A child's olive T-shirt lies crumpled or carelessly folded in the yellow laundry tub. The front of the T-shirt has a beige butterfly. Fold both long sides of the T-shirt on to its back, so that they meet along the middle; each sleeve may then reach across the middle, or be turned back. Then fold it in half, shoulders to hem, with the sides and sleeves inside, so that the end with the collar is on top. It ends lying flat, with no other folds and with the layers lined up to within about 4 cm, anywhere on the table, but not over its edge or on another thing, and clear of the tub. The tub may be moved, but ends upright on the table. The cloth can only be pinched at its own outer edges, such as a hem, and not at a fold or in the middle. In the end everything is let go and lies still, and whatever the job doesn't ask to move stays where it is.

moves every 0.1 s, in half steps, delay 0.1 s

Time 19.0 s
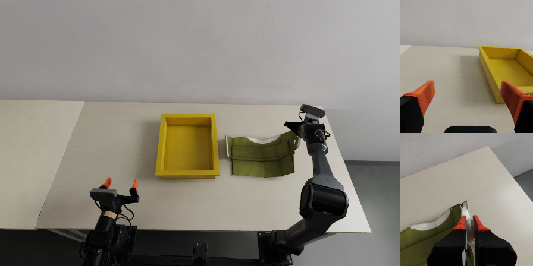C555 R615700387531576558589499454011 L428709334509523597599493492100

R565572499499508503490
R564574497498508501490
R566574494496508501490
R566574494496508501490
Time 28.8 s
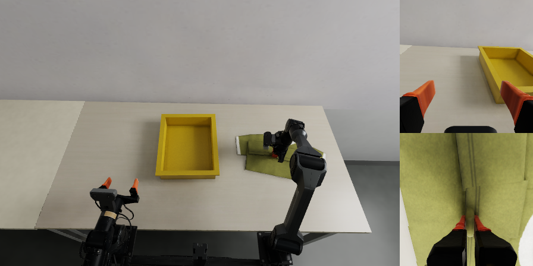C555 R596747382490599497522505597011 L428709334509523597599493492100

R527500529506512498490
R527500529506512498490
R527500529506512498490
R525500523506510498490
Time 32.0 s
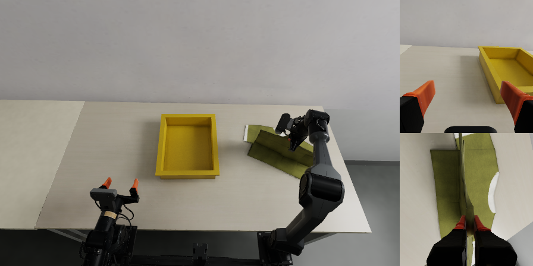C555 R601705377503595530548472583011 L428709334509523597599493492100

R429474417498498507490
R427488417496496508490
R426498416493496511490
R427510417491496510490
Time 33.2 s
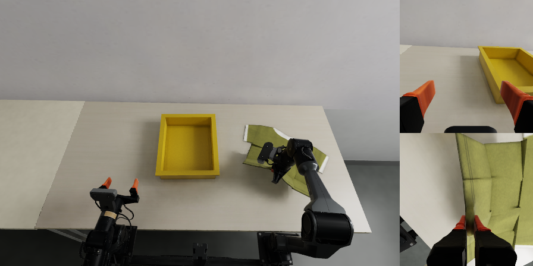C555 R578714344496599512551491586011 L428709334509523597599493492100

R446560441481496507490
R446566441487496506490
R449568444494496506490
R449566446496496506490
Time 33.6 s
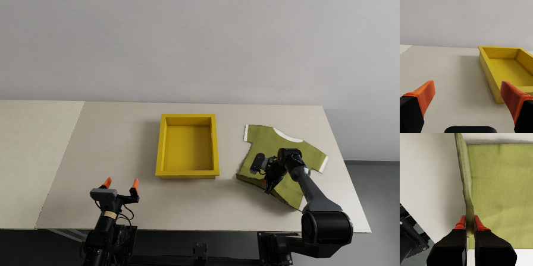C555 R572725336495600503550499587011 L428709334509523597599493492100

R450564447498496505490
R451562449
R453564449
R454566448
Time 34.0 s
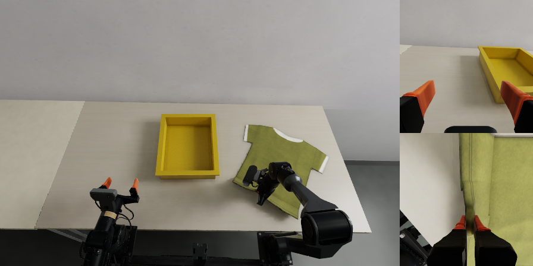C555 R567737329495600503549500587011 L428709334509523597599493492100

R456568447
R466550457
R474530469
R482512479
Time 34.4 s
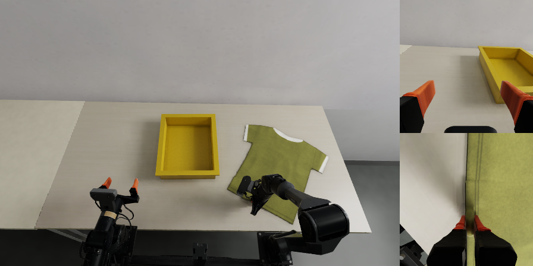C555 R562747324494600504549499587011 L428709334509523597599493492100

R485504480
R488502479494498502515
R488502479494498502515
R489502481494498502511
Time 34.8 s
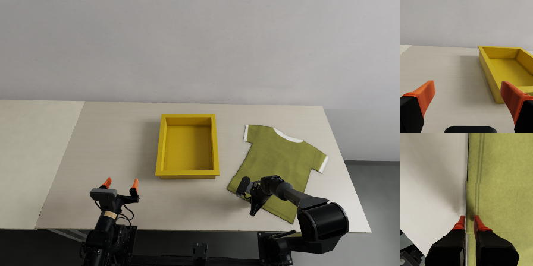C555 R561748324494600505549498587019 L428709334509523597599493492100

R489500481494498502500
R492500482494498502500
R495500487
R500474489
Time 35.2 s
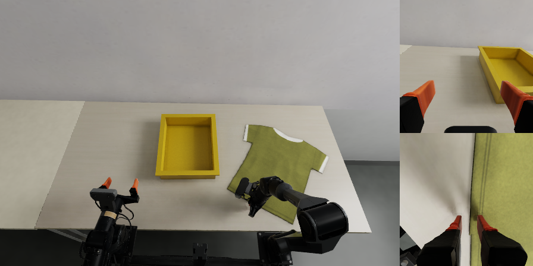C555 R560748322493600504549500587025 L428709334509523597599493492100

R503448490
R504452524500514500500
R504468560502530499500
R504482585504542499500
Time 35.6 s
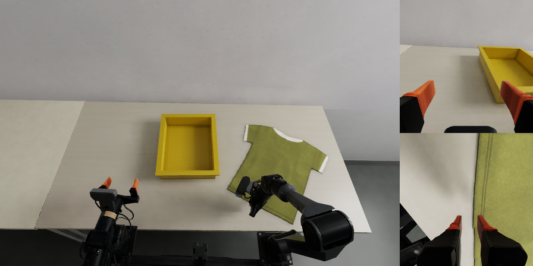C555 R559742324492600503554502584025 L428709334509523597599493492100

R507490593501546497500
R507492595501548497500
R509492592501548497500
R510492590501548497500
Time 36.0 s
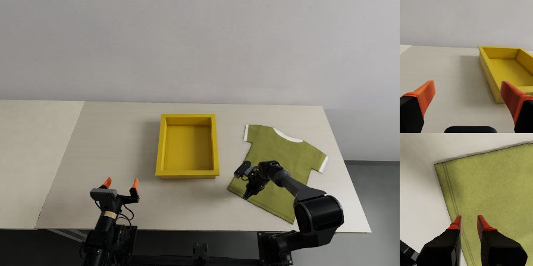C555 R559741337494600506572500569025 L428709334509523597599493492100

R510494590501548497500
R510494590504548499505
R510492590504548499505
R511492592504548499506
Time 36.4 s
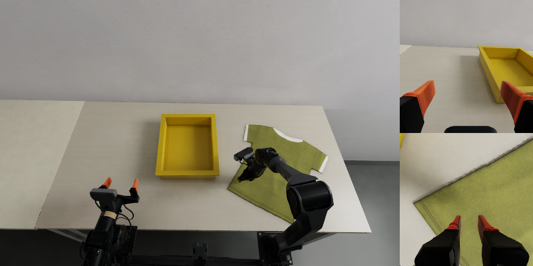C555 R559740352496600509588500548028 L428709334509523597599493492100

R511494592502550499500
R513496593502550499505
R513500591501552497500
R513500561501536497500
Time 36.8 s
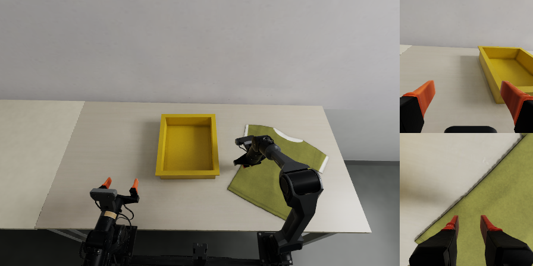C555 R559740366498599511598500522035 L428709334509523597599493492100

R513502561503534497500
R514506569504536499500
R513508580504542499500
R513508574504540499500
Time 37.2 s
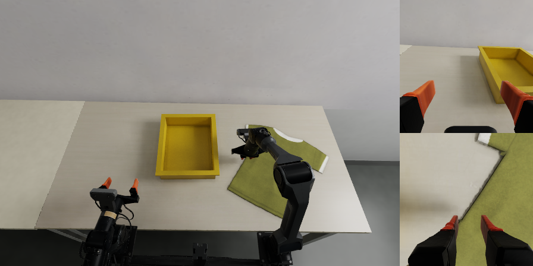C555 R559741377500599512600499501035 L428709334509523597599493492100

R513508561504534499500
R514504540503522497500
R516504533501518497500
R515502531501516497500
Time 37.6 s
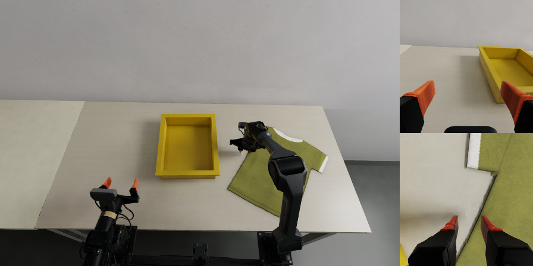C555 R559743386502599513599500484035 L428709334509523597599493492100

R513502531501516497500
R514502529503514497500
R514500527503512497500
R513500525501512497500
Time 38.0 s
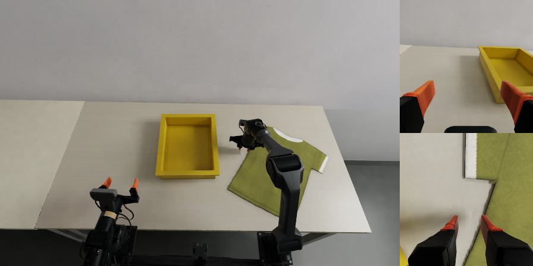C555 R559744390504599513597500476035 L428709334509523597599493492100

R513500525501512497500
R514500523501512497500
R515498518501508497500
R515498512
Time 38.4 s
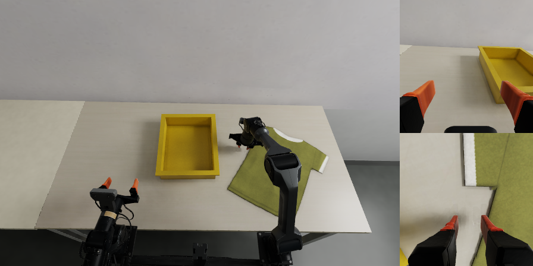C555 R559745393504599513596500470035 L428709334509523597599493492100

R513496508
R513496508
R515496507
R515496507
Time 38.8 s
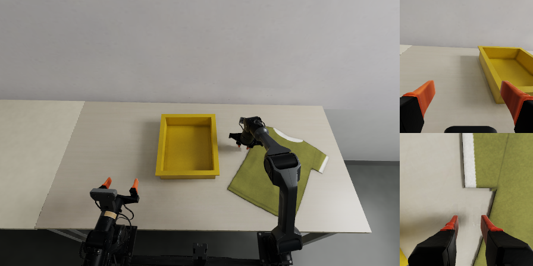C555 R559745393504599513595500470035 L428709334509523597599493492100

R512498504
R508498504
hold
hold
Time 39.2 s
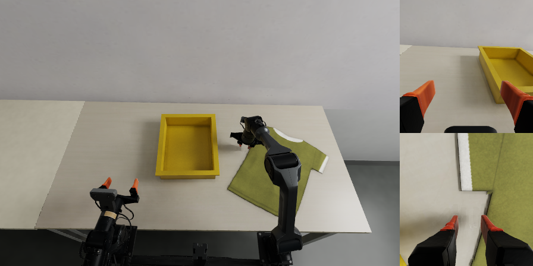C555 R561745394506599514595499469035 L428709334509523597599493492100

hold
hold
R523502492500516500500
R547502484500534500500
R552502480500538500500
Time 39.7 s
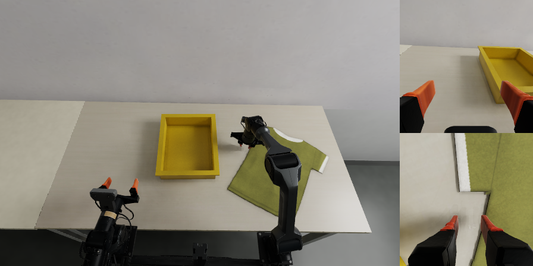C555 R562745394506599513594499465035 L428709334509523597599493492100

R547496484502532499500
R523490494504518501500
R507490502506508500500
R501514508506502500500
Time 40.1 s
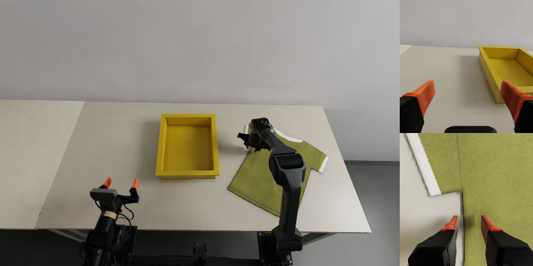C555 R570746390509599509586496450035 L428709334509523597599493492100

R502536512506500500500
R500532511
R500524506
R499512503
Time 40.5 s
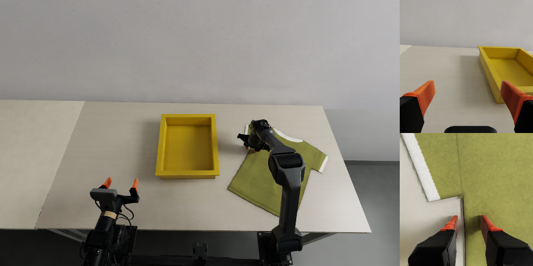C555 R570749391510599511586497449035 L428709334509523597599493492100

R499504503
R499504503503500501464
R499506503503500501464
R498506501501500502479
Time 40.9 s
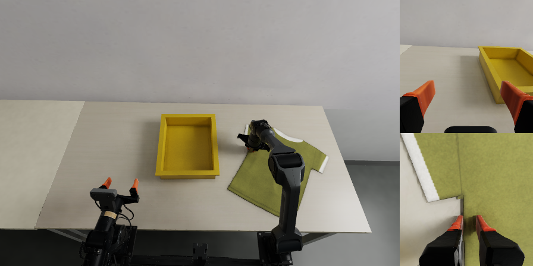C555 R570750392510599512586498449016 L428709334509523597599493492100

R499504498500500500489
R499504498500500500489
R499504498500500500489
R511458490502500506490
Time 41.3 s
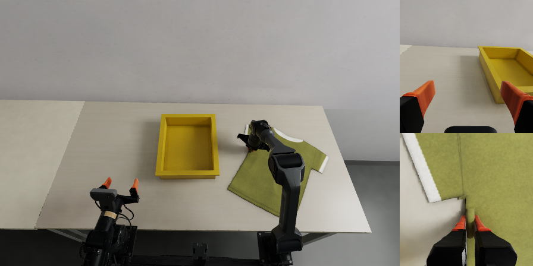C555 R570750392509599512586498449011 L428709334509523597599493492100

R523410479506500511490
R542378468512500521490
R553358465516498528490
R558384459517498530490
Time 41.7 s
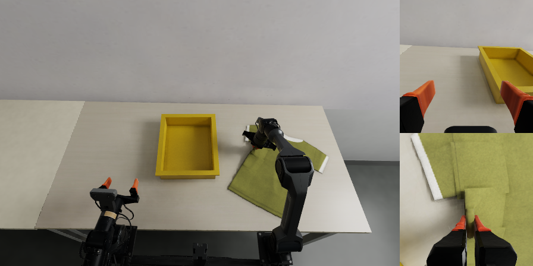C555 R576736389501598519585509448011 L428709334509523597599493492100

R557412457517496530490
R556446455518496534490
R559466456521496535490
R557492463523496535490
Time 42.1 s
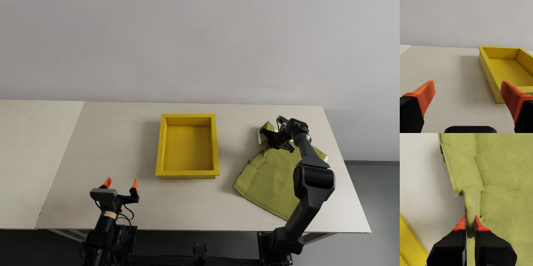C555 R587727381482595526581529449011 L428709334509523597599493492100

R555512470526496531490
R553522475526496527490
R550530479523496524490
R548540481519496519490
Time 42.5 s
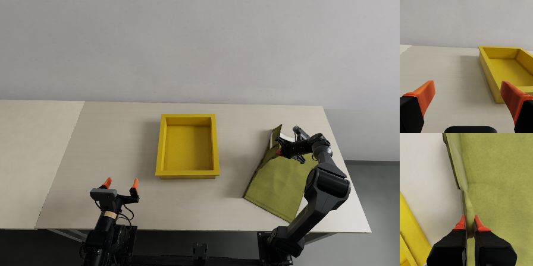C555 R597732374466587536574548453011 L428709334509523597599493492100

R543544483517496518490
R526526491512496511490
R511506500508496506490
R500494506506498500514
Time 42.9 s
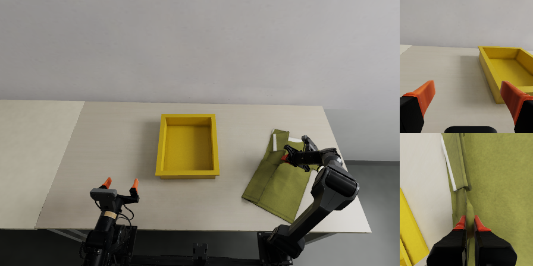C555 R603738371460582541570556455011 L428709334509523597599493492100

R498494505504498499513
R498492505504498501510
R496490506
R498490505
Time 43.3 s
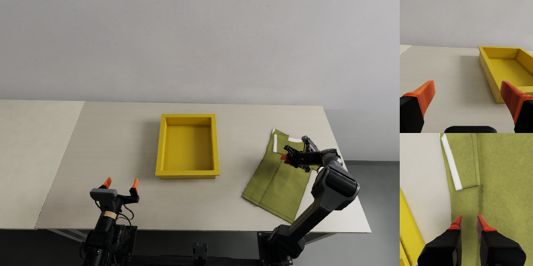C555 R603738372460582542570556456023 L428709334509523597599493492100

R498492505
R515480488
R533466474
R555474481489496487500
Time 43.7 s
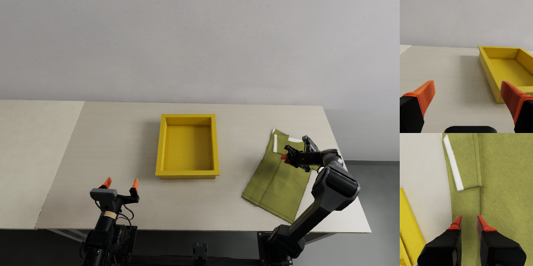C555 R604738371460581542569557456023 L428709334509523597599493492100

R566490496478494472500
R572506507470496462505
R568520508467496461505
R564526507470498462510
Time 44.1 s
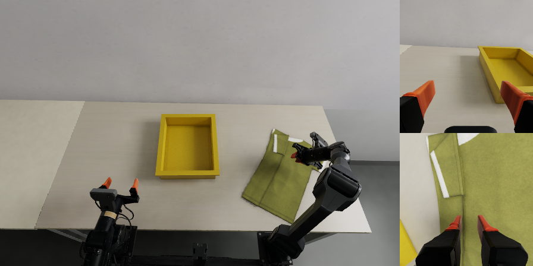C555 R616735371472590534578542453027 L428709334509523597599493492100

R560526507473498465508
R548522504479500469500
R537520504484500474500
R531518504488500477500
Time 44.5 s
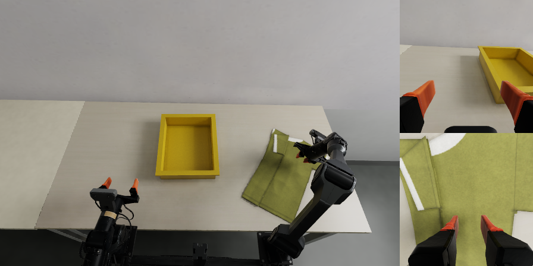C555 R625739372490598520585519450035 L428709334509523597599493492100

R528516507491500480500
R527514510493500481500
R525510510496502482500
R523510511499502484500
